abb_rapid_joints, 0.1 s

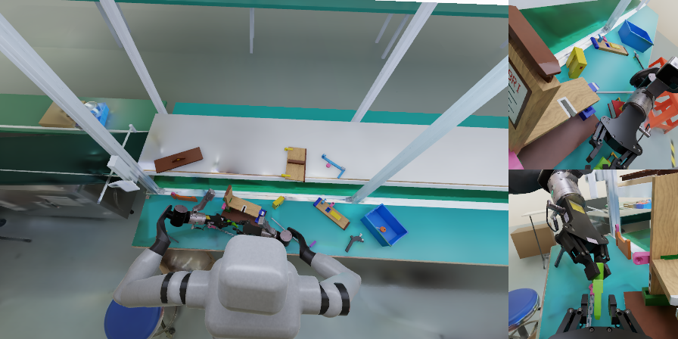R joints 12 34 -61 -91 36 -16 27, 288 99 91, 20 98 -5, 97 -20 -15, 26. L joints 10 52 8 -112 -40 47 -54, 299 138 121, 10 -83 -55, -75 -43 51, 15. Camera 12 8 1196, 49 1 -87, 6 -100 2
T_ROB_R: MoveAbsJ [12.1,34.5,-61.5,-90.8,36.3,-16.3,26.9], vmax, fine, tool0;
T_ROB_R: g_MoveTo 25.7;
T_ROB_L: MoveAbsJ [9.7,51.7,7.7,-111.8,-39.5,46.7,-53.9], vmax, fine, tool0;
T_ROB_L: g_MoveTo 14.5;

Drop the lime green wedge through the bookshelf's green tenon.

T_ROB_R: MoveAbsJ [10.4,39.6,-60.5,-93.0,38.1,-18.7,28.8], vmax, fine, tool0;
T_ROB_R: g_MoveTo 27.1;
T_ROB_L: g_MoveTo 0.0;
